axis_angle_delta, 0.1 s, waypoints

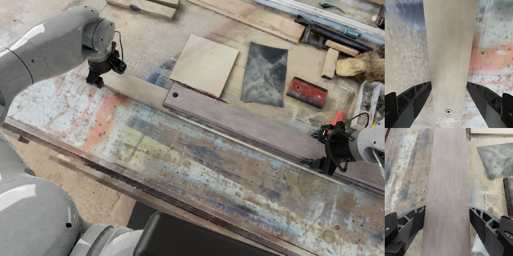R 380 -221 63, 2 43 -90, 100 -6 0, 70. L 416 441 36, 1 14 -99, -100 6 0, 63. Camera 86 27 835, 30 11 -95, 34 -94 0

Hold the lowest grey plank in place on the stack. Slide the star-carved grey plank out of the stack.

right position: 0.0 -0.1 -0.1; rotation: 0.23 -0.57 -0.79 0.6; gripper: 4.7
left position: 0.7 3.4 0.5; rotation: 0.44 -0.59 0.68 0.6; gripper: 4.7
